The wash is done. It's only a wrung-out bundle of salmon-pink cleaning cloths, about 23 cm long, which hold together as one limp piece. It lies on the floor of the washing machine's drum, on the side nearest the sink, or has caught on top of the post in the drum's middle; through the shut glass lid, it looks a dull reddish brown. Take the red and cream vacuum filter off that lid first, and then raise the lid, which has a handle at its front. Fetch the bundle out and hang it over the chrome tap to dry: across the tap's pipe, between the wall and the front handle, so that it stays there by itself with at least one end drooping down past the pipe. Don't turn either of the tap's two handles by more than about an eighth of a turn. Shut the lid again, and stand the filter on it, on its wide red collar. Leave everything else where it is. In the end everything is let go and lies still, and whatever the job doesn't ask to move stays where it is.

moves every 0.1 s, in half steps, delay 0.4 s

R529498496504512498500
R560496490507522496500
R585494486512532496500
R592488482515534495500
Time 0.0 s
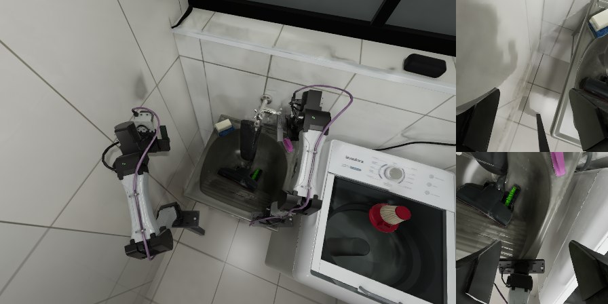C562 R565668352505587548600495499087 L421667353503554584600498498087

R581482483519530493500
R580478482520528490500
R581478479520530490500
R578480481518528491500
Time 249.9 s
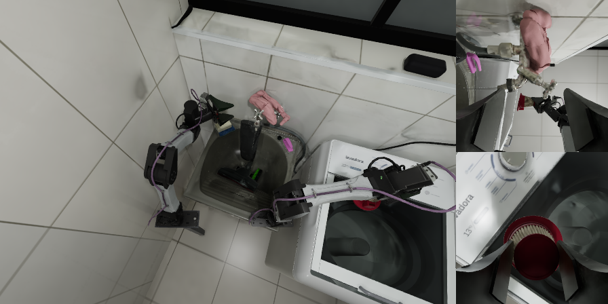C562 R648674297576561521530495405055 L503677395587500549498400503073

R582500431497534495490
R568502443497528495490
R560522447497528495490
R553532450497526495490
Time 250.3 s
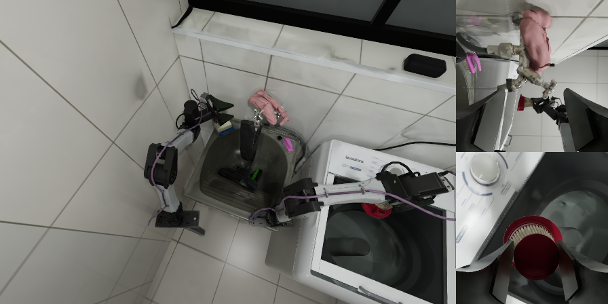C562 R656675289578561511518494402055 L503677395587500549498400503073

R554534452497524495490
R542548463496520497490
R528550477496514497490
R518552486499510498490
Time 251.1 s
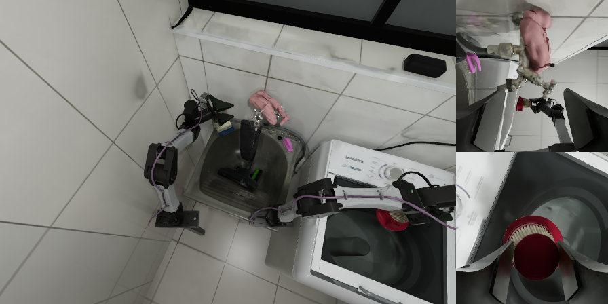C562 R669680277580559496501493400055 L503677396587500549498400503073

R508534489497508499490
R508536489497508499490
R505540488497508499490
R503536489498508501490
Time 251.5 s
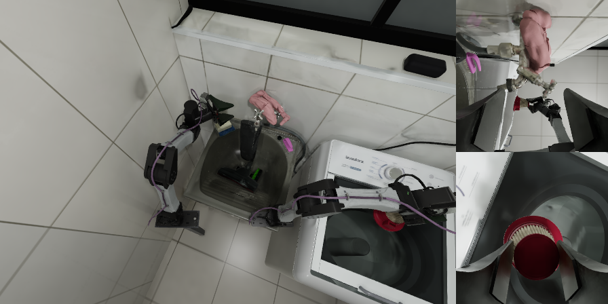C562 R669685277580560496500493400055 L503677396587500549498400503073

R503528489498508501490
R503520489497508499490
R503520489497506499490
R503520489497506499490
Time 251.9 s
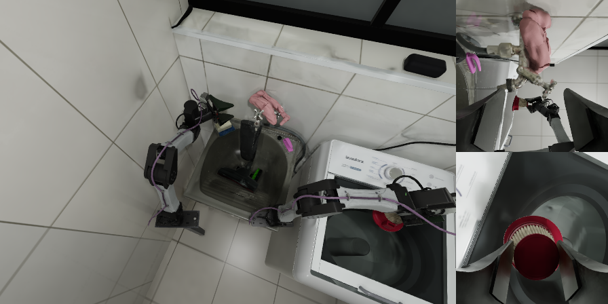C562 R669687277580560496500493400055 L503676396587500549498400503073

R502522490498506501490
R500520491498506501490
R501510493
R502504495
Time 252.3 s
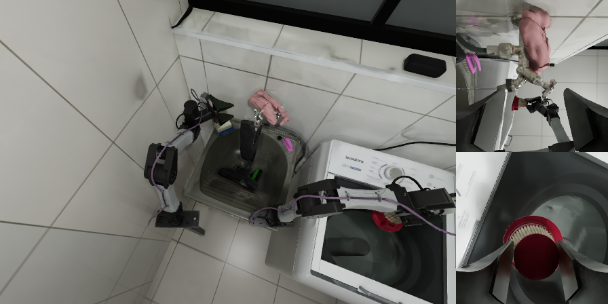C562 R670688277581559496500493400055 L503676396587500549498400502073

hold
hold
hold
R498504501
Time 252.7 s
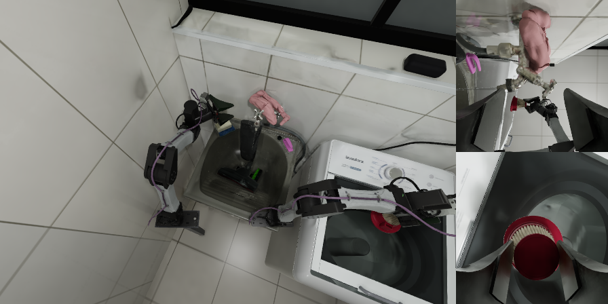C562 R670690276580559494498492400055 L503676396587500549498400502073

R498504501
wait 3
R500506500
R500510500
R500514500
R501514502
R503514501
R500500500
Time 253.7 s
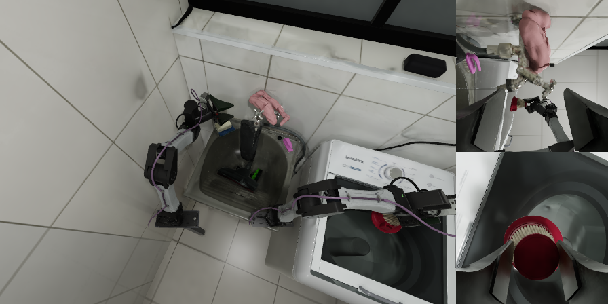C562 R670690276580559493497492400055 L503676396587500549498400502073

R500500500
hold
hold
R498500501500500500527
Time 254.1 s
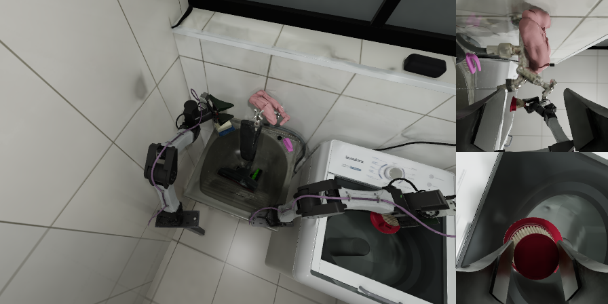C562 R670691276581558493497492400055 L503676396587500549498400502073

R498500501500500500527
R498500501500500500522
hold
hold
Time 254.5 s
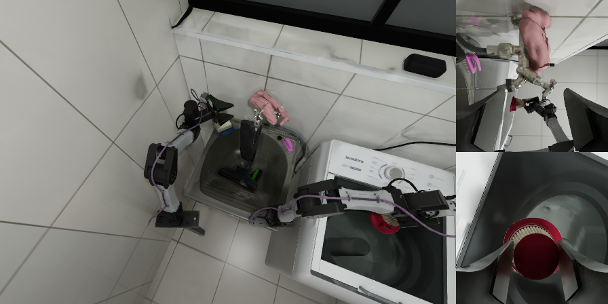C562 R670691276581558493497492400056 L503676396587500549498400502073

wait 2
R479482502
R459464503
R437442505
R420426505
R403416509
R395412511501498506500
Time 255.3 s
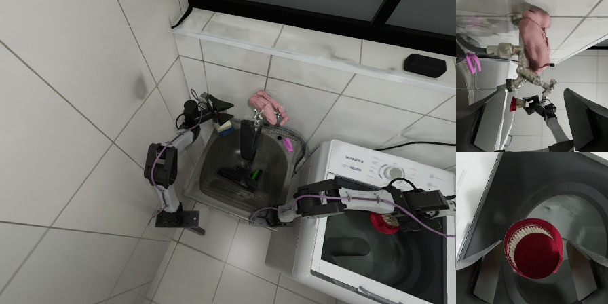C562 R670691276581558493497492400080 L503676396587500549498400502073

R399424527506492508500
R406432541511484503500
R411448554513480504500
R417468571519472506500
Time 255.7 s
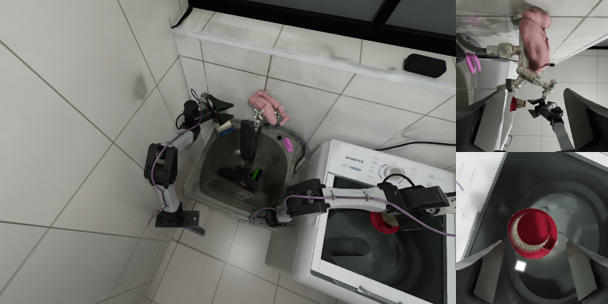C562 R660679276583556492496492400080 L503676396587500549498400502073

R422480585522464504500
R432488582524466503500
R429498586525464505500
R426504589526462507500
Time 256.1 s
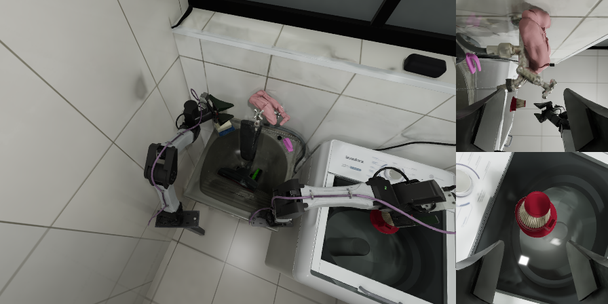C562 R648669279583555497499495400080 L503676396587500549498400502073

R433508584524464508500
R429506586526462507500
R426504587528462506500
R426504585526464507500
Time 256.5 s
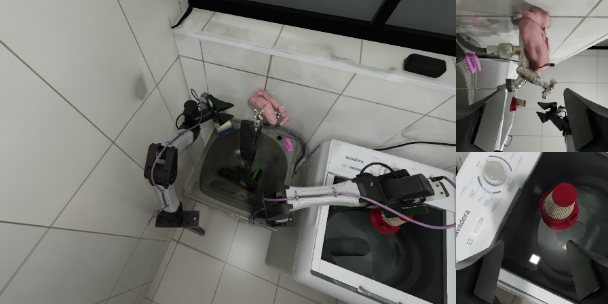C562 R640665288584552513512505401080 L503676396587500549498400502073

R423502586529466508500
R423500586530466510500
R424504584529468512500
R423502582530470514500
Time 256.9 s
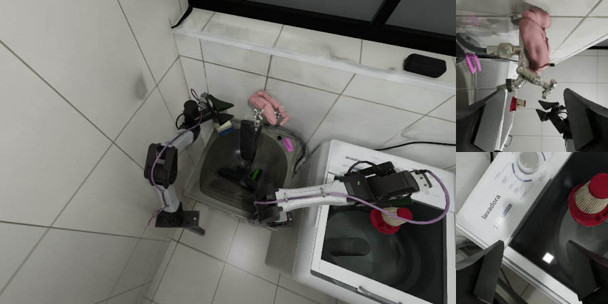C562 R632665299581550531527516405080 L503676396587500549498400502073

R420504581531472518500
R422504576531474518500
R420504577531476520500
R421504574531478522500
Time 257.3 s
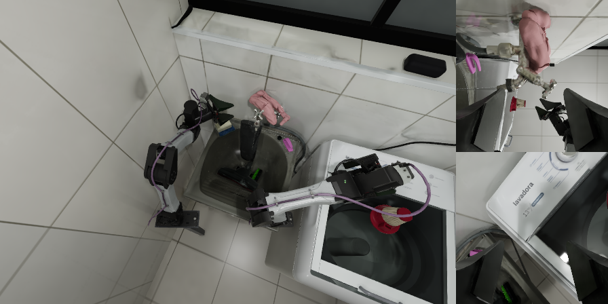C562 R622666310574547547538528412080 L503676396587499549498400502073

R425502569530480523500
R425504565531482525500
R424504566531484529500
R432504560527486527500
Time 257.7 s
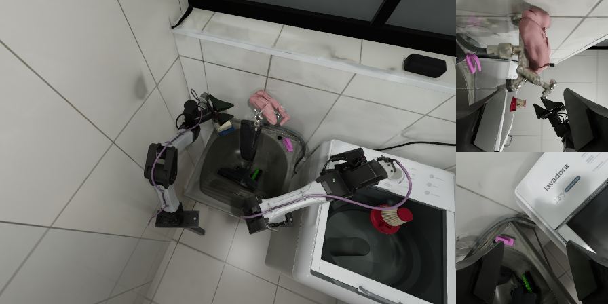C562 R611668321565546560544542421080 L503676396587499549498400502073

R431504558528486528500
R431506558529488530500
R439506551525490528500
R437502552525492528494
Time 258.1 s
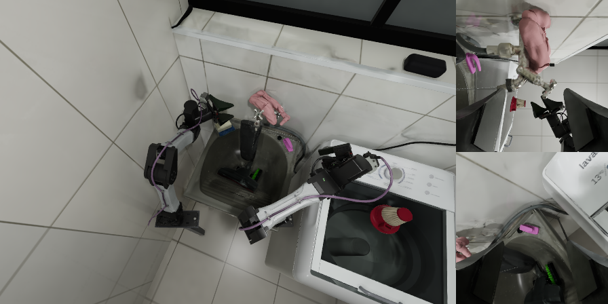C562 R601670331554546571543557430080 L503676396587499549498400502073

R438500554526494529494
R446502548523494527500
R446502548523496528500
R445502551526496529500
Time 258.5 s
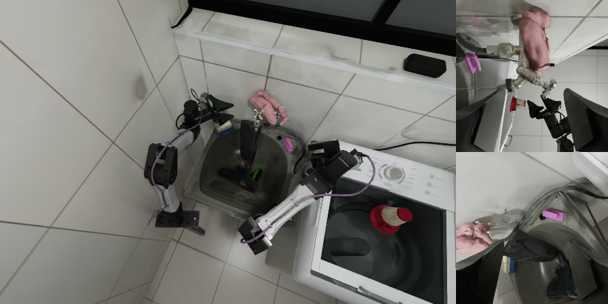C562 R590673340542544579538570440079 L503676396587499548498400502073

R446500548524496526500
R446498548527496527500
R446492552530498528500
R450492548526498525500
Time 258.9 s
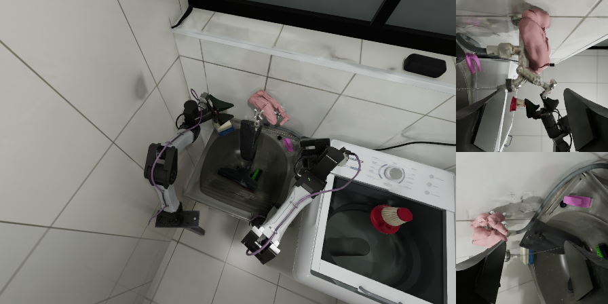C562 R580676347532542585530581449075 L503676396587499548498400502073

R454490546526498525500
R462484544525500523500
R463490541524500521500
R467492537521500519500
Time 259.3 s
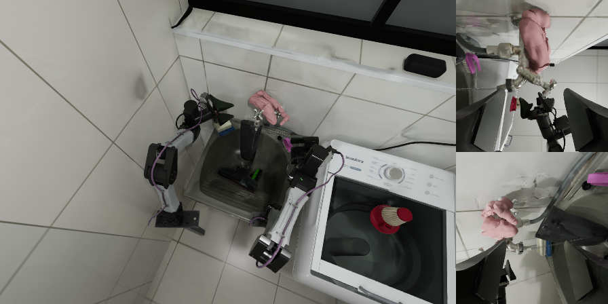C562 R569680355522538590520589458075 L503676396587499548498400502073

R482490527516502514500
R485488523514500511500
R486488521513500509500
R480494519511498508500
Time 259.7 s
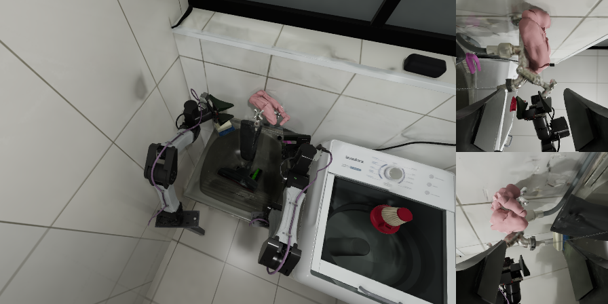C562 R561681361516532594510594467075 L503676396587499548498400502073

R482498518509498509500
R484498517508498507500
R483500515508498507500
R481500516508498507500
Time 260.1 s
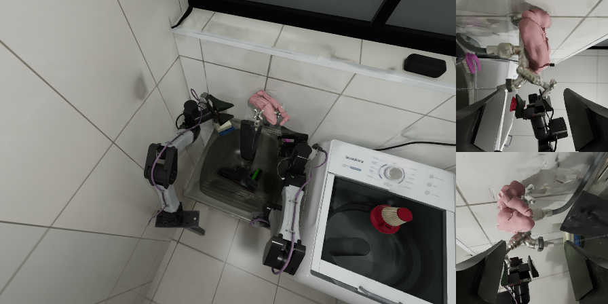C562 R558681365515527595504596472075 L503676396587499548498400502073

R486500512507498505500
R491498509505498502500
R496496505
R496498505
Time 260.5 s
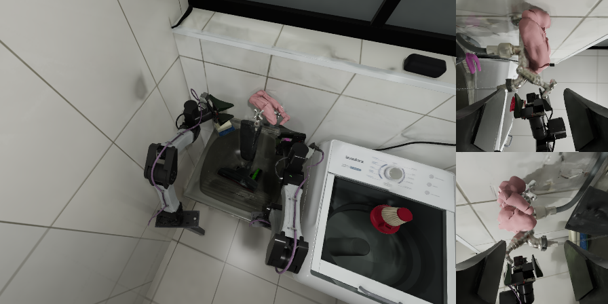C562 R556681367513525596501597475075 L503676396587499548498400502073

R496500505
R495502503
R495502503
R495502503
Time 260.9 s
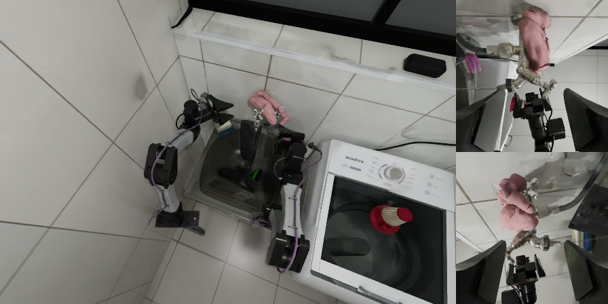C562 R555681368512523597499597477075 L503676396587499548498400502073

R498502501
hold
hold
hold
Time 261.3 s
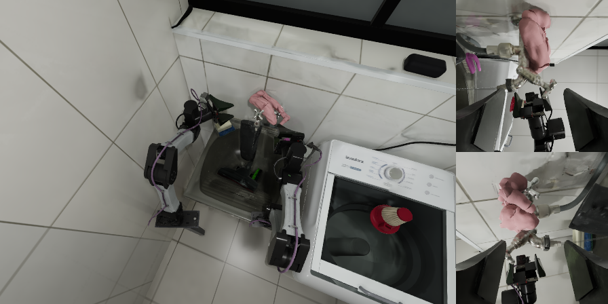C562 R555681368512522597500597477075 L503676396587499548498400502073

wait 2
R491498509511502503500 L520504508500492491500
R482496518523504506500 L540508518502484481500
R473496527537506510500 L559514528504476469500
R476484532546508510500 L570534536502472463500
R481464537556510512500 L564540546499468462500
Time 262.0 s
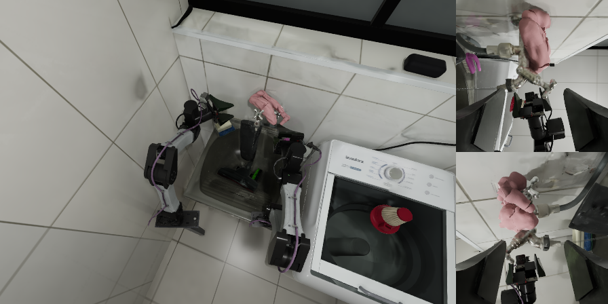C562 R554681368512522597500598478075 L503676396587499549498400502073

R485442537562512511500 L553526551500466464500
R494432523554512509500 L524504542502472472500
R502426521548510507500 L515484542504478478500
R508424525541510506500 L515474542507482483500
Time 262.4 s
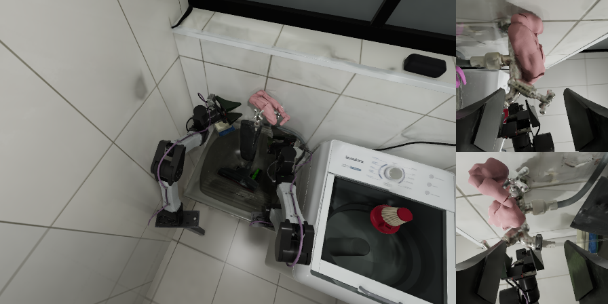C562 R549688373511513599496599487075 L514677398583487554486401499073

R506448521529506503500 L510480537507486487500
R503454523520504503500 L515500533503488492500
R504444525519502502500 L519512528498492496500
R502448530516502501500 L522512529496494497500
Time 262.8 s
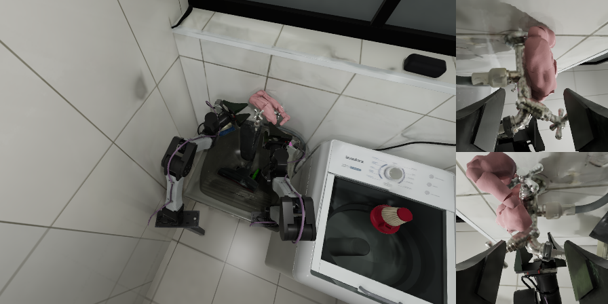C562 R546686379515495599492600506075 L522680402576479561475403499073

R502458526512500501500 L517514525496494497500
R503466523509500500500 L514520524494494501500
R503468523507500501500 L514530524492494502500
R502470526507500501500 L516532528490496503500
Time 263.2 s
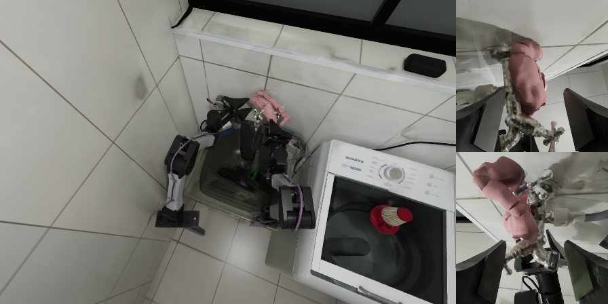C562 R547683382517489598491599512075 L525676406573474563471404494073

R502470526507500501500 L518534527490496503500
R504472525507500501500 L518532527490496503500
R503472523507500501500 L514532524490496503500
R502472517506500499500 L513534520490496503500
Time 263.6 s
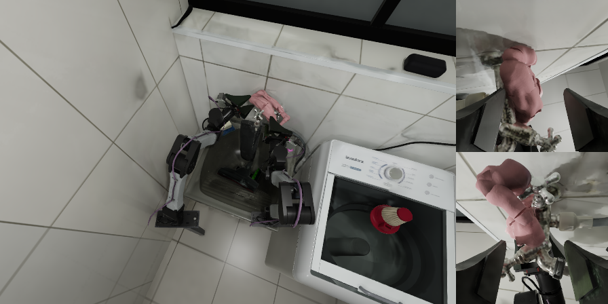C562 R547682385517488598491599514075 L527673408572471563469405491073

R502472513506500499500 L508534516490496503500
R501472511506500499500 L506536517490496503500
R502472513506500499500 L505536515490496503500
R502472513506500499500 L505536515490496503500
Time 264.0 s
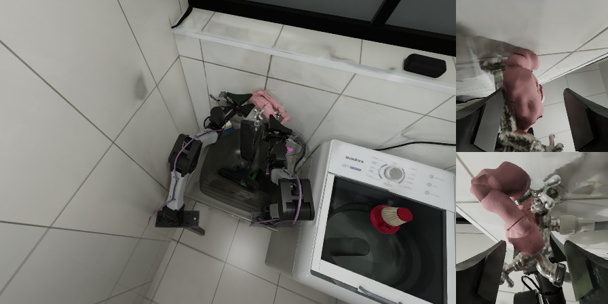C562 R547682386517488598491599514075 L528673410572471563469405491073

R503480510 L506532512490496503500
R501494506 L503522510493496504500
R502504504 L498514510495496503500
R501504502 L496510509
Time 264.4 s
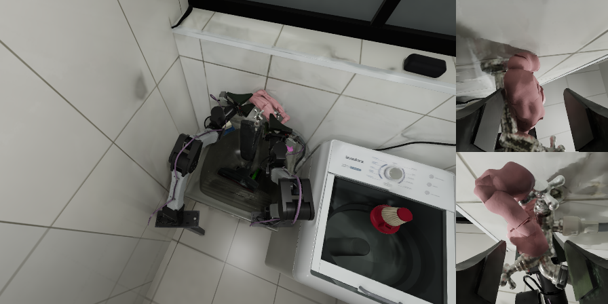C562 R547680387517486598491598516075 L529674410572471563469405492073

L496510506
L497508504
L499508503
L499508503
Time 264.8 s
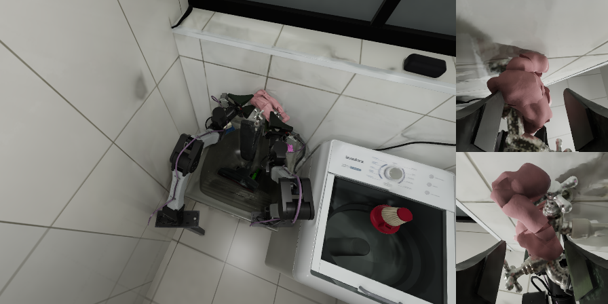C562 R547678388517484597491598517075 L530676411572474564470405495073

L499506503
L499506503
L499506503
L498506501
L498504501
L498504501
L498504501
L498504501
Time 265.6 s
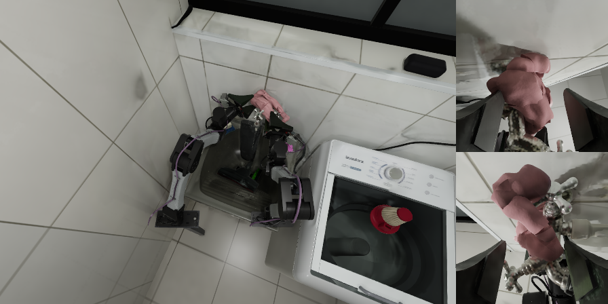C562 R547678388517484597491598517075 L530677411572474565470405495073

L498504501
L498504501
L498504501
L498504501
L498504501
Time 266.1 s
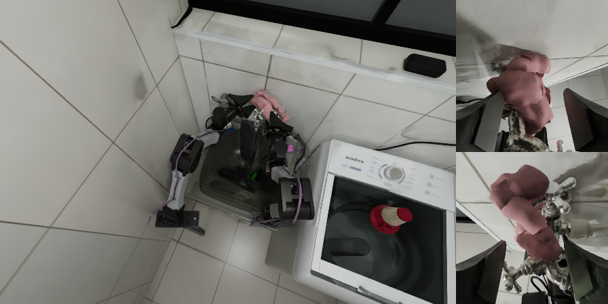C562 R547678388517485597491598517075 L530677411572474565470405495073

R501504502 L493508495500500500514
R501510502 L485512488500500500514
R501510506 L481518485500500500510
R501504511 L479520486
R501494506 L487502493
R501488502507500501500 L496488500505500497500
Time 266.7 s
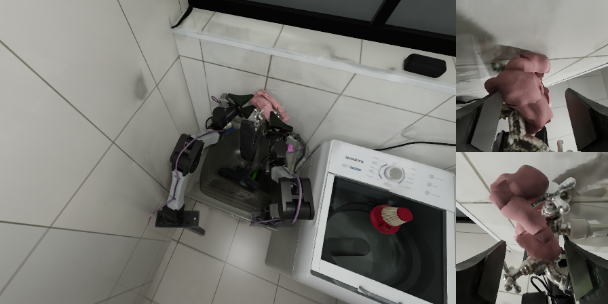C562 R547678388517485597491598516075 L530677411572474565470405495081

R501492497 L499486503505502497500
R501494497 L505484504506502499500
R501494497 L509482509506502499500
R501494497 L513482512506502499500
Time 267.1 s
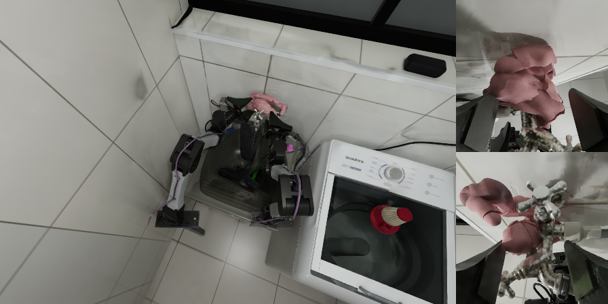C562 R548680390517487598491598515075 L529682410571477566471404497086

R501494497 L513484507
R501496497 L510486502
L508486498
L507486496
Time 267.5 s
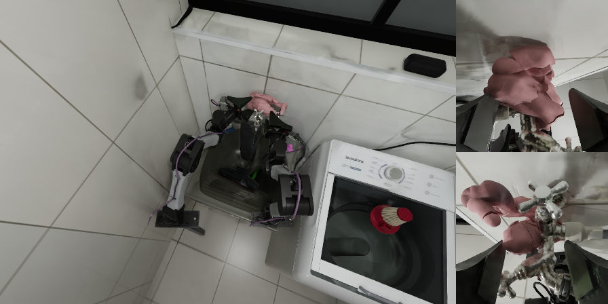C562 R548680390517486597491598516075 L529681411571476566471404496086

L507484496504504498500
R499504498 L507486496
R499506498 L506488495
R499506498 L505490493
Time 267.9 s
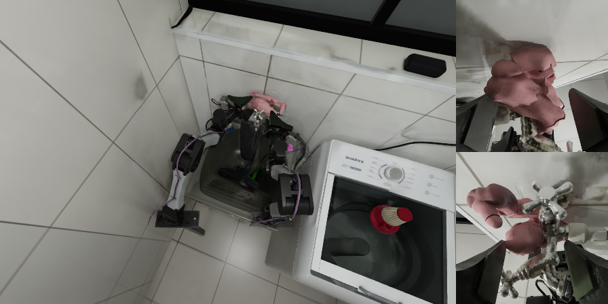C562 R548679390517484597491598518075 L529681412571476567472404496086

R499506498 L504490494
R499506498 L502490495
R499506498 L502490495
R499506498 L502492495
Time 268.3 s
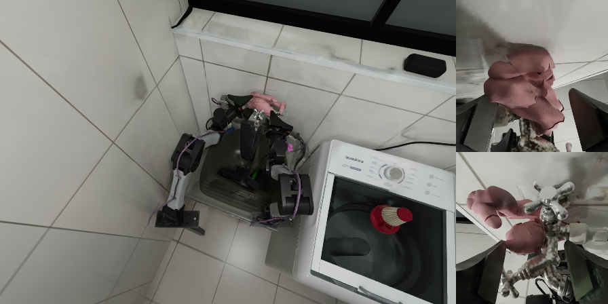C562 R548678390517484597491598518075 L530681413571476567471404496086

R499506498 L502492495
R499506498 L502492495
R500506500 L500492496
L500494496
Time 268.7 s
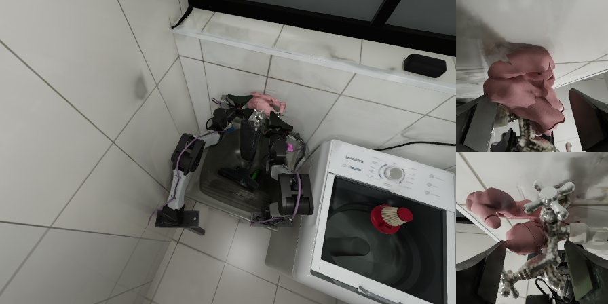C562 R548678390517484597491598518075 L530681412571476566472404496086

L499494498
L499494498
L499494498
L499494498
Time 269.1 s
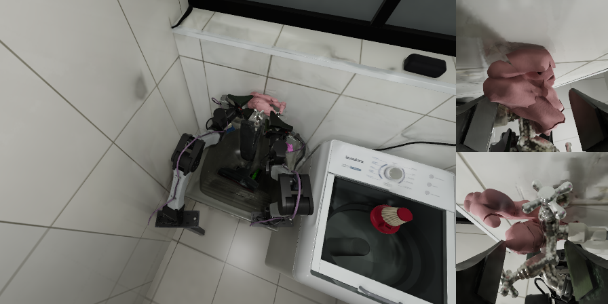C562 R548679390517484597491598518075 L530681412571476566472404496086

L499494498
L499494498
L499494498
L499494498
L499494498
L499494498
L499496498497502495494
L498496496493504490494
L498498496489504488489
L498502496486506487489
L498506496486506487489
L498510496484506486489
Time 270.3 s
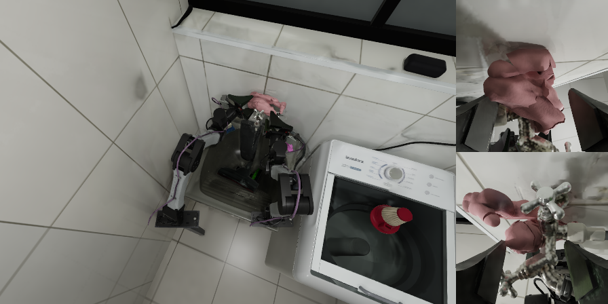C562 R548679390517484597491598517075 L530680412571476566471404497083

L498514496487504491489
L499518498488502495489
L499522498493502499489
L499522498494502501489
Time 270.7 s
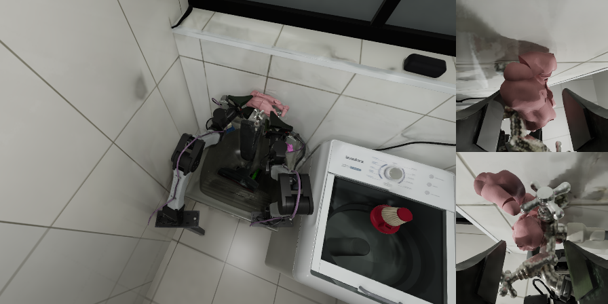C562 R548679390517485597491598517075 L530678412571474565464407502068

L501524497494500501489
L502524499496500500489
L500522500496500500489
L502518499496500502489
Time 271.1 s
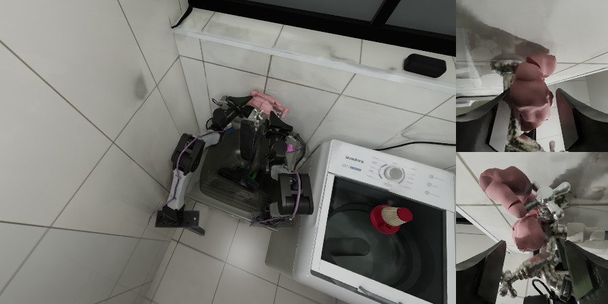C562 R548679390517485597491598517075 L530677411571473565461408505052

L502514499496500502489
L502510499496500502489
L502508499498500501489
L503506501499500503489
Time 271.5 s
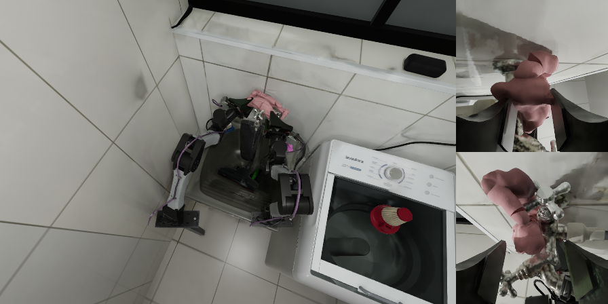C562 R548679390517485597491598517075 L529679411571474565461408506037

L503506501499500503489
L503506501499500503489
L503506501499500503494
L503506501499500503494
